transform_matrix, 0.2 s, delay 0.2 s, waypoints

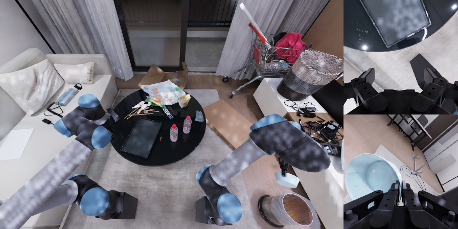R 187 -725 163, -93 23 -29, -3 73 68, 4. L 325 328 309, -4 1 -100, -68 -73 2, 85. Camera -49 -62 1000, 62 3 -78, 4 -100 -1
right matrix: -0.369 -0.034 -0.929 0.187 -0.644 0.730 0.229 -0.725 0.670 0.682 -0.291 0.163; gripper: 0.004
left matrix: 0.730 -0.682 -0.043 0.325 -0.682 -0.731 0.011 0.328 -0.039 0.021 -0.999 0.309; gripper: 0.085

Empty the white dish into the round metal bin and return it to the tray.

right matrix: -0.555 -0.227 -0.801 0.236 -0.561 0.812 0.159 -0.643 0.614 0.538 -0.578 0.232; gripper: 0.000
